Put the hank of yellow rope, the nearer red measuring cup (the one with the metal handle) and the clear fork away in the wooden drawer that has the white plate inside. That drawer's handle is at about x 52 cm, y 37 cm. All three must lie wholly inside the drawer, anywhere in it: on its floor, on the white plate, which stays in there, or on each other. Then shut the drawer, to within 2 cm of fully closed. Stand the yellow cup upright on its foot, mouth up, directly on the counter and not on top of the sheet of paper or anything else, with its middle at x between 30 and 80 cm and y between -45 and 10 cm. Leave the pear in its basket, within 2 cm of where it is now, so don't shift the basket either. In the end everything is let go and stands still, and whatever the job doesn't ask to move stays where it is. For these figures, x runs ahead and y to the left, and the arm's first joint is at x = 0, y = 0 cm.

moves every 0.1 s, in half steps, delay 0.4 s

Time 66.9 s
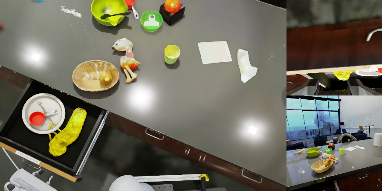C571 R392755241534562571411496546038e443628187

R532552519505498496500
R527542532
R517522530
R510502520
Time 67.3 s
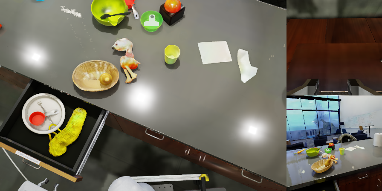C571 R396765232533552579408499539038e441636179

R512496523
R513500528
R521502544
R528500564
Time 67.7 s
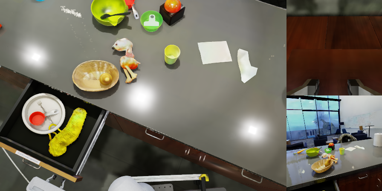C571 R400772237534550580408500539038e438641178

R529502566
R528502564
R526502558
R526500558
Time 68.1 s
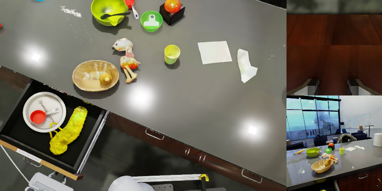C571 R403772243533550580408500539038e437641179

R527502562
R528502567
R528502567
R528502567
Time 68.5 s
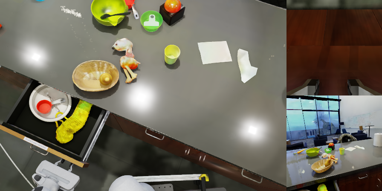C571 R409771257534550580408500539038e435641183

R528502564
R527500560
R527500562
R529502566
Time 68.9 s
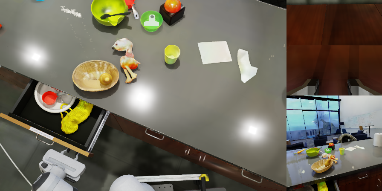C571 R414771270534550580408500539038e432643186

R528502564
R529502566
R528502564
R526502561
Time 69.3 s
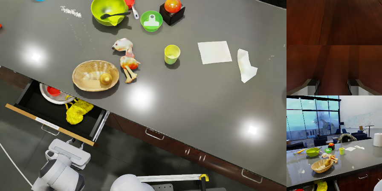C571 R419771282534550579408500539038e429647190

R527502562
R526502565
R527502562
R526502565
